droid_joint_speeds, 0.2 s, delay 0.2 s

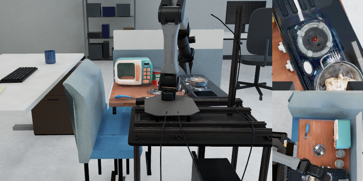R joints -19 88 59 -33 11 -3, 301 -139 119, 38 -33 -87, -36 -91 19, 20. Camera -1112 144 446, 96 -1 -29, -1 -100 0

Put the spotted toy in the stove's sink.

[-0.02, 0.11, 0.23, -0.33, 0.12, 0.68, 0.24]
